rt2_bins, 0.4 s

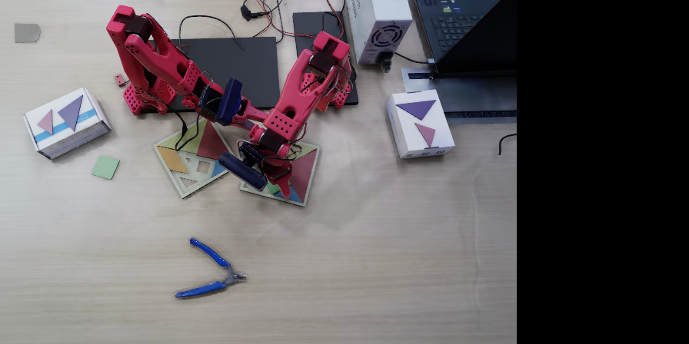R 76 46 28, 25 76 -61, -21 -57 -79, 56. L 175 66 22, -6 6 -100, -90 -44 3, 61. Camera 388 24 622, -34 2 -94, 4 100 1

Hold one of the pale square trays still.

0 128 128 128 128 128 128 129 148 117 132 127 127 127 119
